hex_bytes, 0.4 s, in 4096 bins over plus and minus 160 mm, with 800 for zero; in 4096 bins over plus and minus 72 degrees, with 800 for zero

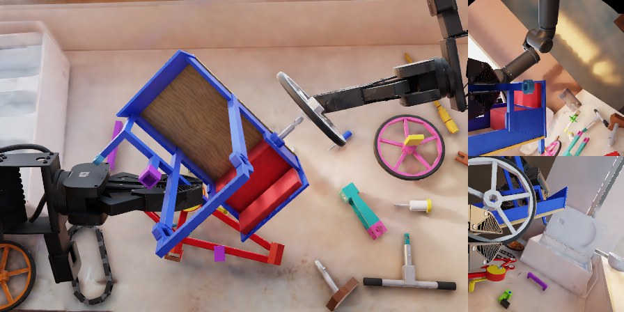R 82 662 305, -97 21 -12, 13 87 48, 13. L -89 625 167, 100 10 2, -8 74 66, 10. Camera 909, -6 94 33, 100 6 0

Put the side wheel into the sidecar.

7F581E80C8147F480DFFF800800800800800800FFF
